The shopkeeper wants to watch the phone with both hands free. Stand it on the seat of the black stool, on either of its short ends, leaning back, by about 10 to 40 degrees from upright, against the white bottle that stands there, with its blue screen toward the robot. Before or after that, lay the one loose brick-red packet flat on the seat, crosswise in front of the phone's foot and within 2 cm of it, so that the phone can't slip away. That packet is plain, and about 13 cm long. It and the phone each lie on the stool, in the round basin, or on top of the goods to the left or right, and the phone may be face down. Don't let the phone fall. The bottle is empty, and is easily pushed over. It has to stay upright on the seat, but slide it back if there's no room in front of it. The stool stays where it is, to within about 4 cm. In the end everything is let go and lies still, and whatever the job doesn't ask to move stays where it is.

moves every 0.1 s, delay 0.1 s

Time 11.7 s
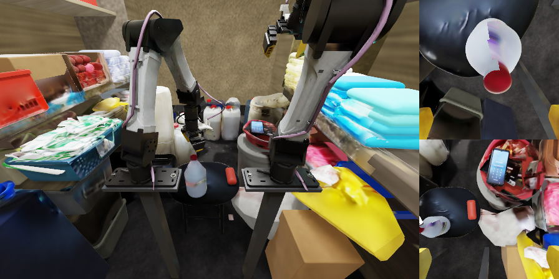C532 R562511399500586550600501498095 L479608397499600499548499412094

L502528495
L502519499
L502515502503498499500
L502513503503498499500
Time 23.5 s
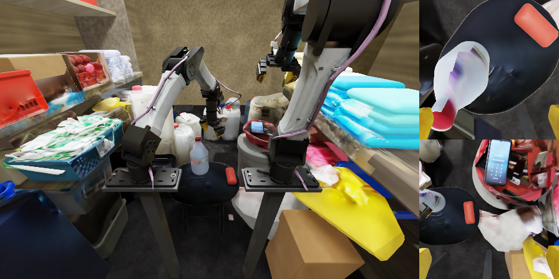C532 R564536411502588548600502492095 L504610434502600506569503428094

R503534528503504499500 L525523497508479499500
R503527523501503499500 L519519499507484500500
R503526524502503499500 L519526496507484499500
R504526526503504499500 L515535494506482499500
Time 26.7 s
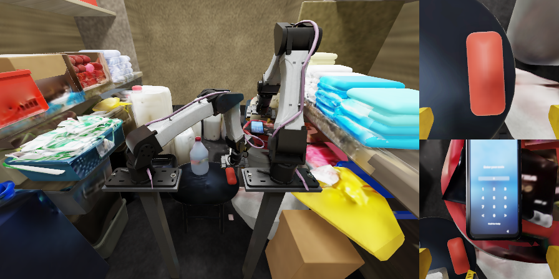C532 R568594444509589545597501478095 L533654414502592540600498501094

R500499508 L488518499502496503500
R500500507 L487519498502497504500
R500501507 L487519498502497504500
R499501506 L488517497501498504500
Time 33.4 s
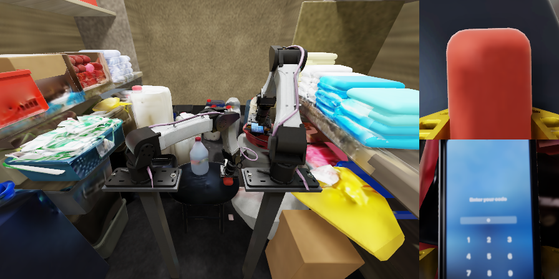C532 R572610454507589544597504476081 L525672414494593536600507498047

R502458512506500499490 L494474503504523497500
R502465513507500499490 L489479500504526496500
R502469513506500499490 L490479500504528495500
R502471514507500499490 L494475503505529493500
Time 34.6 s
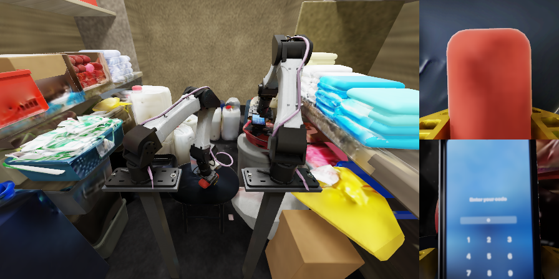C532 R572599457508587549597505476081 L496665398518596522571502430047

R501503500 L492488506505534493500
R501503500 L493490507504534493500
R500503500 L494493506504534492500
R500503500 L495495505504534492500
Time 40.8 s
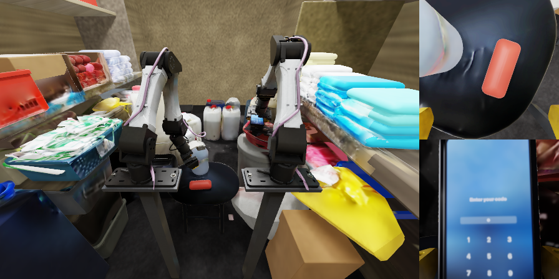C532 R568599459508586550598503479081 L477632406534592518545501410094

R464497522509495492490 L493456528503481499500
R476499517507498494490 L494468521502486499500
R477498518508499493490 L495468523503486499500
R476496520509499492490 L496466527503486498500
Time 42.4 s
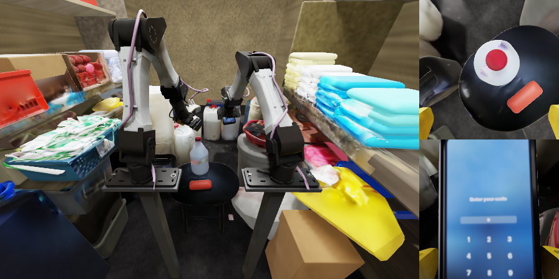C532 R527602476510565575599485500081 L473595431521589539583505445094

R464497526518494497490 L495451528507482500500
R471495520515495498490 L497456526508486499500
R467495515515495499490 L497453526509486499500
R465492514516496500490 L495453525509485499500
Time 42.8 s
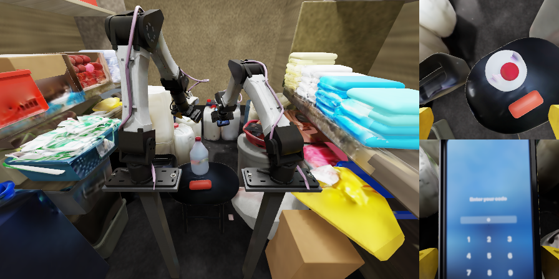C532 R517606479505559581598483506081 L472586436515589544590506457094

R460493515518495500490 L495447528509483499500
R467493512515496500490 L497452525510487499500
R465492507515497501490 L497452524510488499500
R465490505515498501490 L496454520509489499500
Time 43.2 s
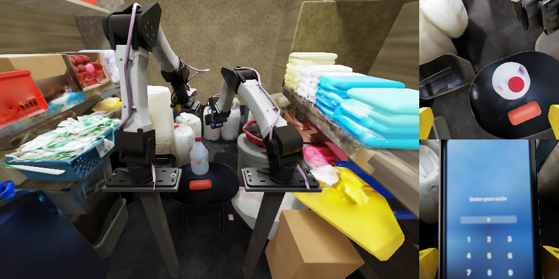C532 R506609479500553585598482512081 L470577441510587548595507469094

R461489505517498502490 L496451522509488499500
R469488505515499502490 L498457520510490499500
R467487500515499503490 L498462516509492499500
R467484497516501504490 L499467512508494500500
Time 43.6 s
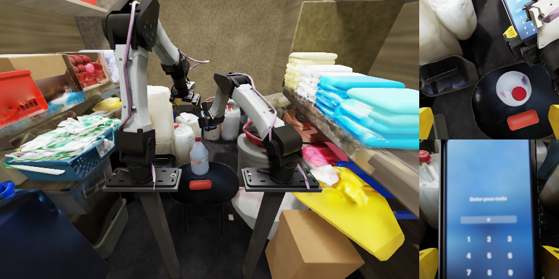C532 R495611477495546589597481515081 L469571445505586551597507478094

R463483494518501504490 L499467513508495500500
R471484496515501504490 L500467514509496500500
R470482492515502505490 L501470513509497499500
R470476489517505506490 L502473512509498499500
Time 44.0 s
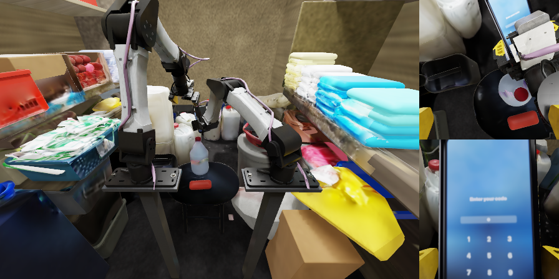C532 R485612473493539592597481516081 L468569445503586551598508482094

R468473485519506508490 L503474511509499499500
R468472478519508509490 L503474511509499499500
R471472473518509511490 L503474511509499499500
R478472471517511512490 L502476511508499499500
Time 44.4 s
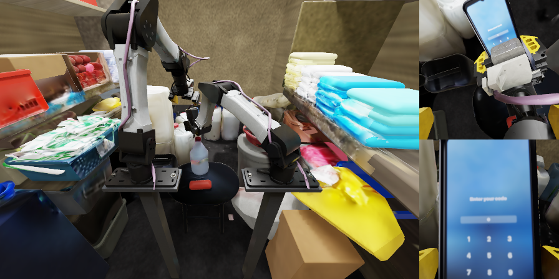C532 R473606467493526596598482512081 L468567445503585552598507482094

R488470469516514513490 L501481510507500499500
R496470469514515514490 L500490508505500500500
R501471471513515513490 L500498504
R503472480511513512490 L500501502
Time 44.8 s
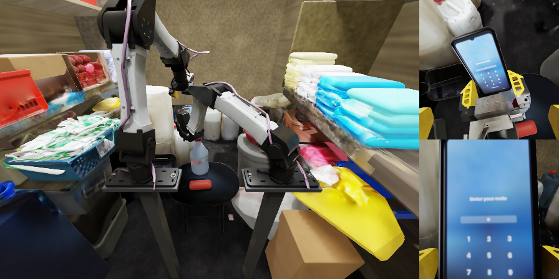C532 R467602456500516599599488502081 L469562448503582557598508483094

R504467485511512512490 L500502500
R505466487511511512490 L500503500
R505467487510511512490 L500503499
R502466488509509512490 L500503499
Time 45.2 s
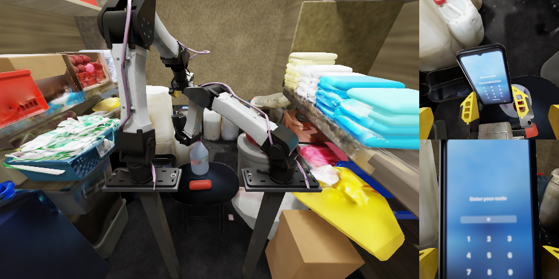C532 R467600451507511599600493493081 L469562448503581558598508483094

R500466489509507511490 L500503499
R500466491508506510490 L500504499
R500466495508505510490 L500503499
R499465496508505510490 L500503499
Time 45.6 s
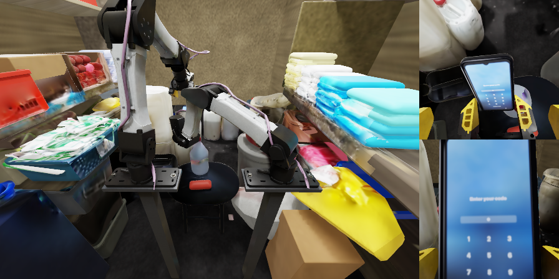C532 R467599448511508599599496489081 L469562448503581558598508483094

R499465495508505510490 L500503499
R498465493507505510490 L500503499
R497467494507504509490 L500503499
R497469496506503508490 L500503499
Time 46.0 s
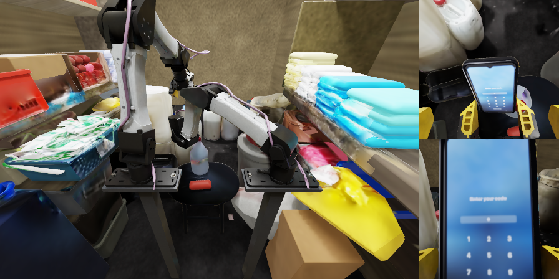C532 R467597447514506599599498486081 L469562448503581558598508483094

R498471499506503508490 L500503499
R499472500505503507490 L500503499
R499473500505502507490 L500503499
R498473500505502507490 L500503499
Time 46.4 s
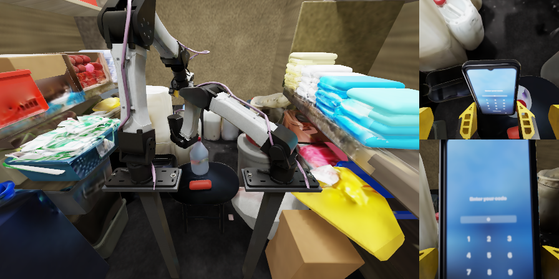C532 R468596446515506599599500485081 L469562448503581558598508483094

R497475500505501507490 L500503499
R498483499504501505490 L500503499
R499495499 L500503499
R501504499 L500503499
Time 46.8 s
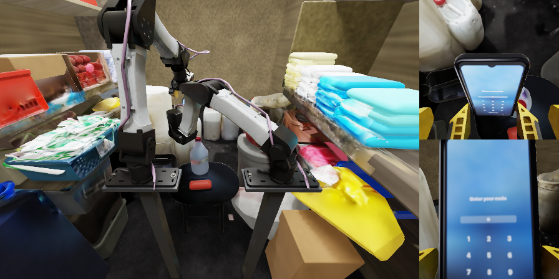C532 R467587447517501599598508483081 L469562448503581558598508483094

R501507499 L500503499
R501507500 L500503499
R501507500 L500502499
R501507500
R501507500
R501507500
R500506500
R500506500
R500506500
R501506500
R501506500
R501506500
R501506500
R501506500
R501505500
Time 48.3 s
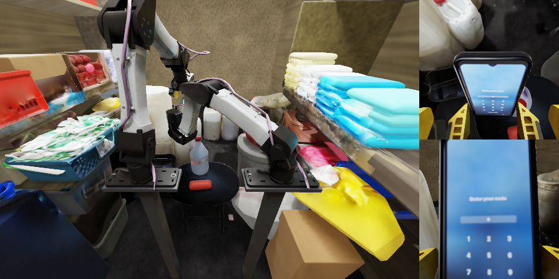C532 R467588446517501599598507483081 L469562448503582558598508483094

R500502500
hold
hold
hold
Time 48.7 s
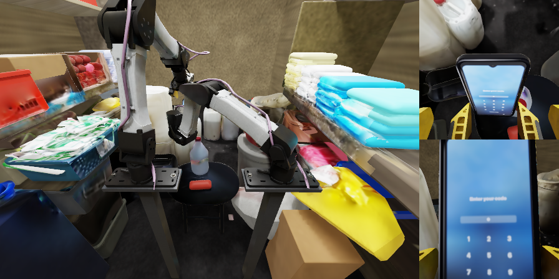C532 R467589446517502599598506483081 L469562448503582558598508483094

L501507504
L502513508499501499500
L502512508
L501510510
L501504512
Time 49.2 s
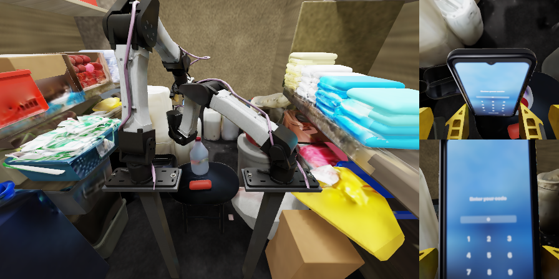C532 R467589446517502599598506483081 L469569448503584554598508482094

L501501514503501498500
L502501513503501498500
L502500513503501498500
L502495512504501498500
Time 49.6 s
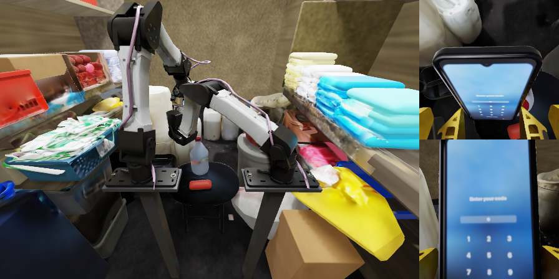C532 R467589446517502599598506483081 L470572449503585553598508481094

L501494513504500498500
L501494513504500498500
L501496513503500498500
L500494512503500498500
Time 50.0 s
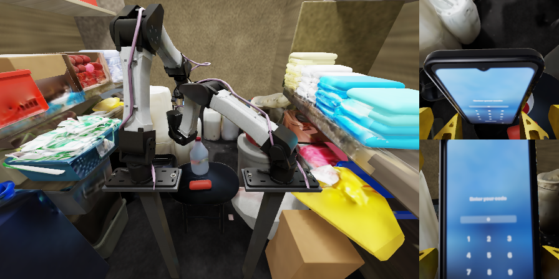C532 R467589446517502599598506483081 L470574450504585553598507481094

L500491512504500498500
L500488511504500499500
L499488511504500499500
L499488511504500499500
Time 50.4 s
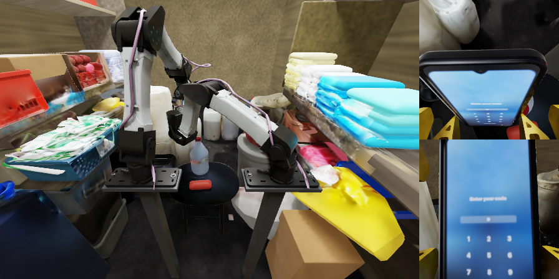C532 R467589446517502599598506483081 L470575451504585553598507481094

L499489510504500499500
L499491508503500499500
L498495505
L498498502
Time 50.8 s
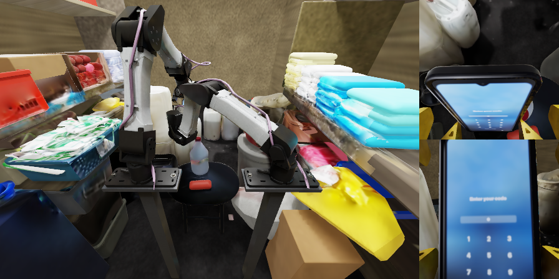C532 R467589446517502599598506483081 L470572453505583556598507480094

hold
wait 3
L500502501
L500503502
L500506504
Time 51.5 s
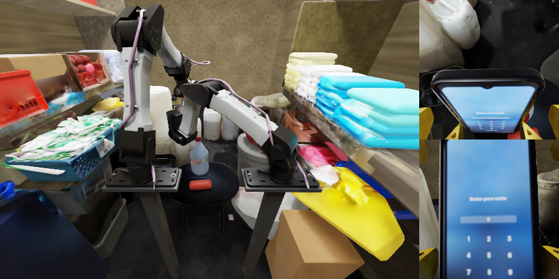C532 R467589446517502599598506483081 L470572453505583556598507481094

L500508505
L500508506
L499507506
L499503505
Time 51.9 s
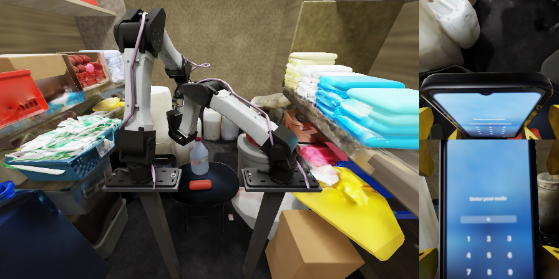C532 R467589446517502599598506483081 L470575455505583555598507480094

L500503506
L500504506
L500504505
L500504503
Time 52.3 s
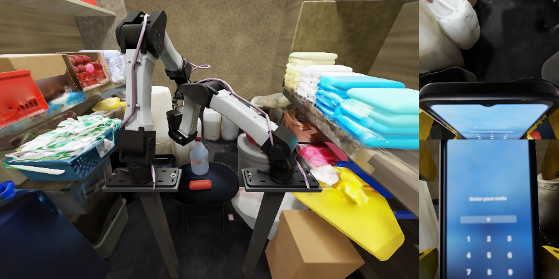C532 R467589446517502599598506483081 L470576456505583556598507481094

L500503503
L500502503
L500501503
hold
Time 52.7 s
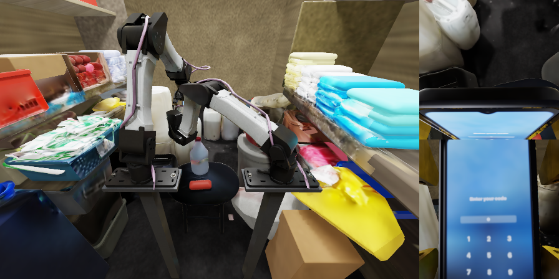C532 R467589446517502599598506483081 L470577457505583556598507481094

hold
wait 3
L500501500500500500460
L500501500500500500460
L500501499500500500460
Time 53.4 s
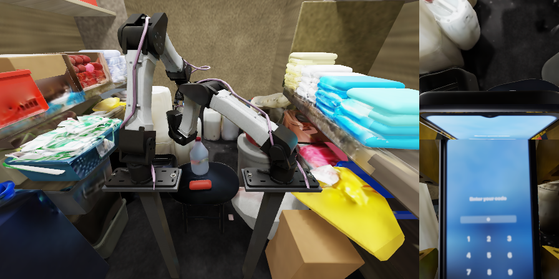C532 R467589446517502599598506483081 L470577457505583556598507481081

L500500500500500500460
L500500500500500500460
hold
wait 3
R500500500500499500514
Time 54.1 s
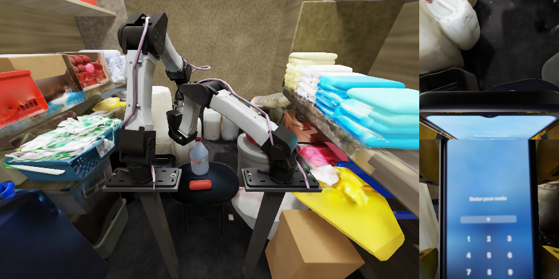C532 R467589446517502599598506483081 L470577457505583556598507481081

R500500500500499500514
R500500500500499500513
R500502499 L500498500
R501504499 L500495500
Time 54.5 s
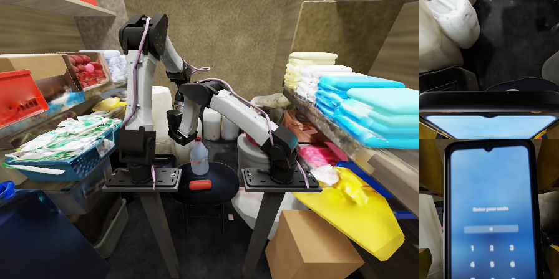C532 R466588447516501599598508484094 L470579457505583555598507481081

R501504499 L500495500
R502504499 L500495500
R501504499 L500496500
R501502493 L500496500
R501499486 L500496500
R509495476497501497500 L500496500
R514491468497501496500 L500496500
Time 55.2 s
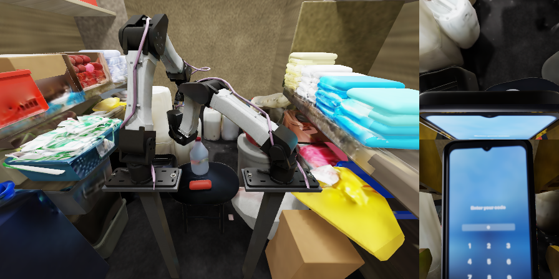C532 R467588444515502599599506485094 L470579457505583555598507481081

R526490467497502496500 L500496500
R534490472497503496500 L500496500
R540491477497503496500 L500495501
R542492482496503496500 L500495501
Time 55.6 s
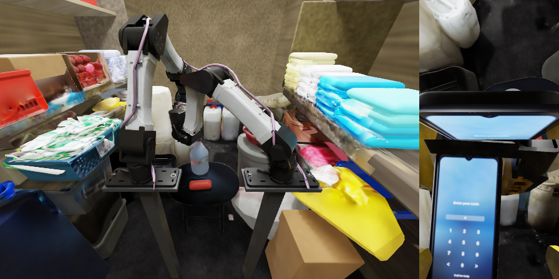C532 R476585434515507599599497485094 L470579456505584555598507481081

R544492485495502496500 L500495501
R546492489495502497500 L500495501
R534496493496501498500 L500497501
R532499495495500498500
